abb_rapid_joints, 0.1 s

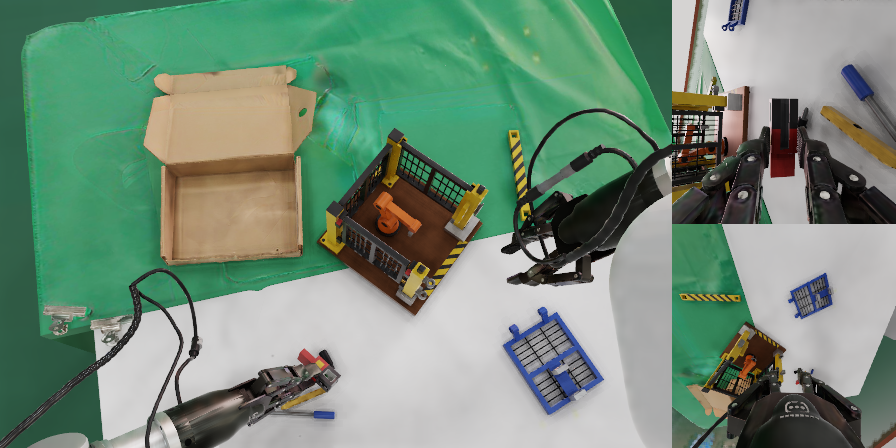R joints 93 54 -158 101 -82 74 47, 315 -85 237, -5 49 -87, -99 10 11, 38. L joints -38 -60 153 -50 13 -65 -47, 225 217 57, 27 -80 -54, -44 40 -81, 23. Camera 148 184 988, 33 -5 -94, -15 -99 0
T_ROB_R: MoveAbsJ [93.4,53.6,-157.9,100.6,-82.1,73.6,47.2], vmax, fine, tool0;
T_ROB_R: g_MoveTo 37.9;
T_ROB_L: MoveAbsJ [-37.9,-60.3,153.1,-49.5,13.2,-65.4,-47.2], vmax, fine, tool0;
T_ROB_L: g_MoveTo 23.4;

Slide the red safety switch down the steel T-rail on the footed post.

T_ROB_R: MoveAbsJ [93.4,53.6,-157.9,100.6,-82.1,73.6,47.3], vmax, fine, tool0;
T_ROB_R: g_MoveTo 38.9;
T_ROB_L: MoveAbsJ [-39.2,-62.4,152.3,-56.0,15.5,-63.9,-43.1], vmax, fine, tool0;
T_ROB_L: g_MoveTo 0.0;
